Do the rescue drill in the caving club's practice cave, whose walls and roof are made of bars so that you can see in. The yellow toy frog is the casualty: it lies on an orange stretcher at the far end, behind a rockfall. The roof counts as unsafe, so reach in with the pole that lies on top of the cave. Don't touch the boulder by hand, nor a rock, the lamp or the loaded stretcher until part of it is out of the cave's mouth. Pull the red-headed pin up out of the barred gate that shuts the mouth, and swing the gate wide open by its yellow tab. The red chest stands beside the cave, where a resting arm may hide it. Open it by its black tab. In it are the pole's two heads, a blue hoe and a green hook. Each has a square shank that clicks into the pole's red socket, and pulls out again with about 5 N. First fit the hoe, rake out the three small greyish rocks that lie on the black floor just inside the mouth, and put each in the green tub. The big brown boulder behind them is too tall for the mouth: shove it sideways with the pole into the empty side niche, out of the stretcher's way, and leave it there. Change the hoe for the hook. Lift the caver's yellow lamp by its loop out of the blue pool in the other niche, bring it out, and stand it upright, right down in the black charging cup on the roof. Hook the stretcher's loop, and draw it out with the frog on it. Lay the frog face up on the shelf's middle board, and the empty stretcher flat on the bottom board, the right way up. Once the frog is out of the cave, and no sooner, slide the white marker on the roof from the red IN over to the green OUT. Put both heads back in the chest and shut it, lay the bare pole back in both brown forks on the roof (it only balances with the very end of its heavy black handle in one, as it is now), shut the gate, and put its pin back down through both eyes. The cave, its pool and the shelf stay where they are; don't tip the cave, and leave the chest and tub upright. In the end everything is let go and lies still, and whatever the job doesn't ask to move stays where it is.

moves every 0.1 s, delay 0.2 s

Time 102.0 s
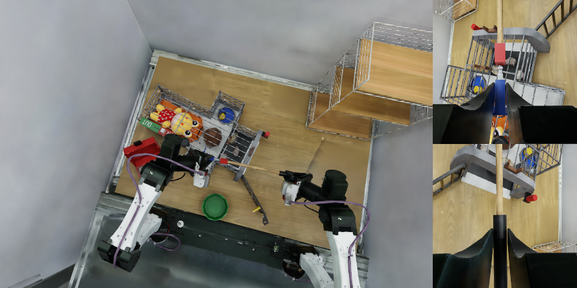C579 R566723267432557547518451585018 L499722281590544506481550415013

L510508499499498501490
R492497498500497502490 L515504492498503498490
R485494497501494504490 L519499484497508494490
R479490496502491507490 L521497480497510494490
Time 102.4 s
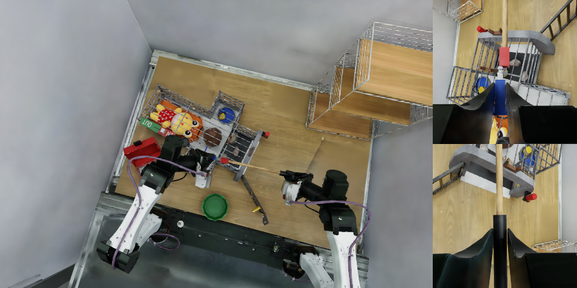C579 R567724267433557548519451585018 L501721282590543508483552416013

R474487495503488509490 L525495477497513493490
R469484494504486511490 L528492474498515492490
R465481493505484512490 L532489470498517490490
R462479492505483513490 L535487468498519488490
